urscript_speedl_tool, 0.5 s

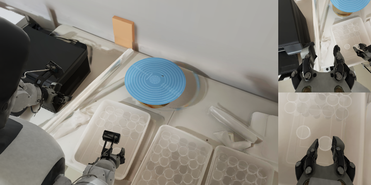R -97 1076 470, 18 67 72, 97 0 -25, 43. L -309 869 631, 45 71 54, 77 0 -64, 57. Camera 1108, 0 81 59, 100 0 0

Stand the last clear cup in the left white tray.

speedl(in_tool([0.000, 0.000, 0.000, 0.00, 0.00, 0.00]), a=5) # right
rq_move(132) # right
speedl(in_tool([0.000, 0.000, 0.000, 0.00, 0.00, 0.00]), a=5) # left
rq_move(132) # left
